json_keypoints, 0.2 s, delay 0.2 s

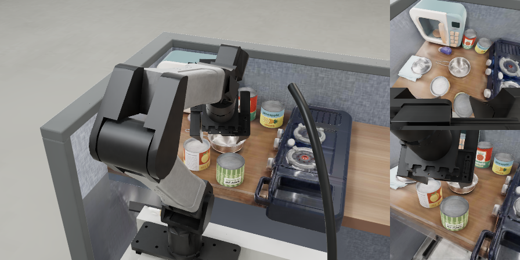R 245 9 96, 66 18 -73, 28 -96 1, 74. Camera -505 -198 629, 79 28 -55, 33 -94 0
{"arm": {"points": [165.9, -12.8, 183.6, 231.8, 54.4, 95.6, 257.9, -35.9, 96.5]}}

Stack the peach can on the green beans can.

{"arm": {"points": [188.3, 14.5, 192.2, 223.3, 79.4, 86.6, 260.5, -6.5, 87.6]}}
